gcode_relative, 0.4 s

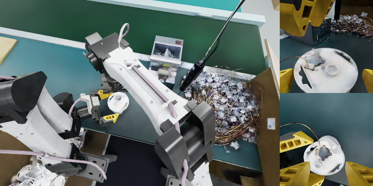R 294 137 120, 7 8 -99, 34 -94 -5, 49. L 248 157 58, 53 -84 -7, -84 -54 4, 94. Camera 91 1 596, 40 10 -91, 23 -97 -1

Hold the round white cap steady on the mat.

T1 G91 G1 X0.0 Y0.0 Z0.0 A0.0 B0.0 C0.0 S48.2
T2 G91 G1 X0.6 Y0.2 Z0.1
